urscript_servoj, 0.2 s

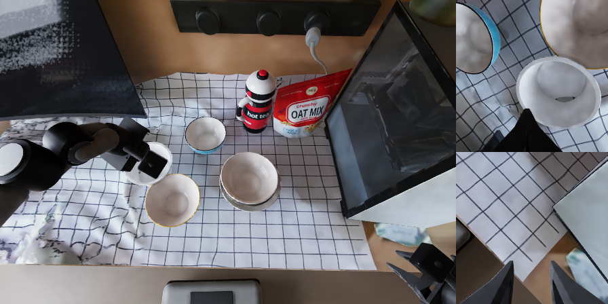R joints -7 116 -58 -109 41 -30 -10, 294 -445 151, 54 28 -79, 67 -72 21, 30. L joints -20 42 -28 -118 -46 1 -77, 548 102 202, 29 -22 -93, -75 55 -36, 0. Torso joints 668. Base. Camera 287 -94 661, 48 0 -88, -2 -100 -1
servoj([-0.1257, 2.0229, -1.0210, -1.9082, 0.7218, -0.5209, -0.1828]) # right
rq_move(170) # right
servoj([-0.3482, 0.7325, -0.4827, -2.0577, -0.7975, 0.0195, -1.3425]) # left
rq_move(255) # left
set_torso([0.668])
set_base([0.000, 0.000, 0.0000])

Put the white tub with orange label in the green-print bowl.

rq_move(168) # right
servoj([-0.3420, 0.7364, -0.4771, -2.0722, -0.7963, 0.0216, -1.3423]) # left
rq_move(218) # left
set_base([0.000, 0.000, -0.0002])
